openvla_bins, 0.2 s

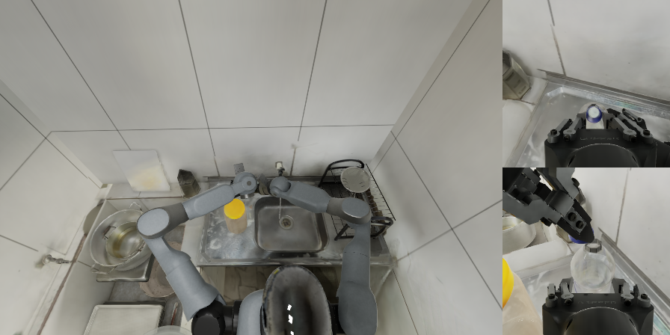R -74 126 1245, -72 10 68, 43 -71 56, 62. L -70 78 1150, -15 3 99, 96 -23 15, 26. Camera 1184, -2 -63 -77

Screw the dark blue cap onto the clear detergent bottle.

128 128 128 128 128 128 116 128 125 137 128 128 128 37
